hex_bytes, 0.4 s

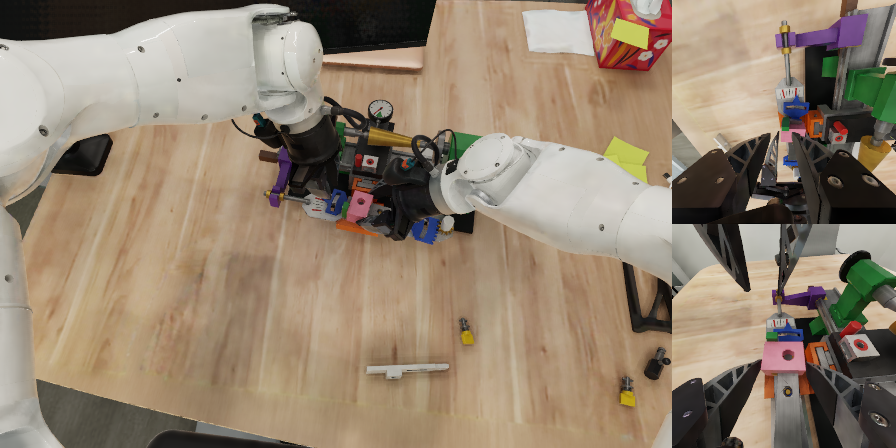R 60 701 401, -67 71 20, 30 1 95, 54. L -6 628 402, 25 96 -9, 32 1 95, 27. Camera 802, 0 88 47, 100 0 0

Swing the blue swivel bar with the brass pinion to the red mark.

80380966E8078017F953C800800800800800800A66
